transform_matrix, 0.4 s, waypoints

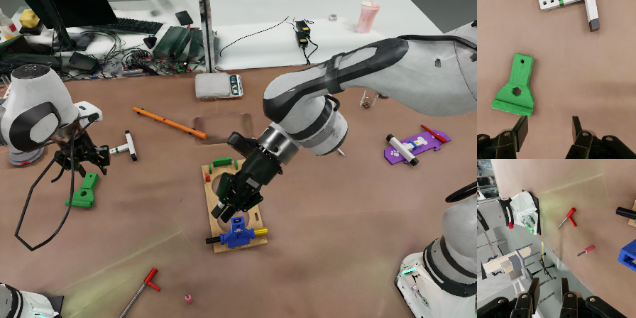R 134 9 227, -49 69 -53, 4 -59 -81, 29. L 363 373 132, -1 -1 -100, 6 -100 1, 56. Camera -202 3 857, 62 -6 -79, -10 -99 0
right matrix: 0.872 0.042 -0.488 0.134 0.417 -0.587 0.694 0.009 -0.257 -0.808 -0.530 0.227; gripper: 0.029
left matrix: 0.998 0.063 -0.005 0.363 0.063 -0.998 -0.006 0.373 -0.005 0.005 -1.000 0.132; gripper: 0.056

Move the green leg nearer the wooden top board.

right matrix: 0.837 0.168 -0.520 0.128 0.519 -0.545 0.659 0.025 -0.173 -0.821 -0.544 0.229
left matrix: 0.997 -0.074 0.024 0.384 -0.074 -0.997 -0.008 0.406 0.024 0.006 -1.000 0.129; gripper: 0.055
